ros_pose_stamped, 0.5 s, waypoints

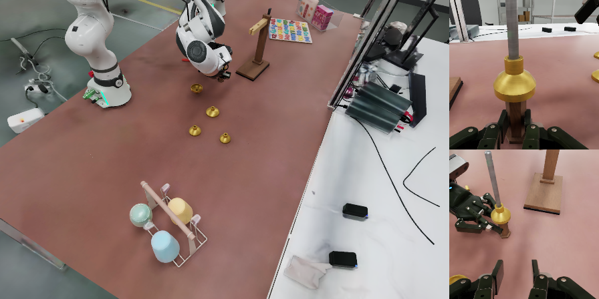R 439 -262 144, -5 70 -71, 99 11 4, 40. L 370 -119 33, 90 -29 -32, -30 -95 1, 25. Camera 848 -1136 859, -22 56 -80, 89 45 7
right_pose: {position: {x: 0.4388, y: -0.2621, z: 0.1439}, orientation: {x: -0.612, y: -0.693, z: -0.267, w: 0.273}}
right_gripper: {position: 0.0395}
left_pose: {position: {x: 0.3701, y: -0.1192, z: 0.0334}, orientation: {x: 0.804, y: -0.121, z: 0.574, w: 0.094}}
left_gripper: {position: 0.0251}

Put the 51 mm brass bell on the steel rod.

right_pose: {position: {x: 0.5440, y: -0.4363, z: 0.1092}, orientation: {x: -0.610, y: -0.695, z: -0.255, w: 0.282}}
right_gripper: {position: 0.0399}
left_pose: {position: {x: 0.3702, y: -0.1192, z: 0.0336}, orientation: {x: 0.805, y: -0.122, z: 0.574, w: 0.094}}
left_gripper: {position: 0.0000}
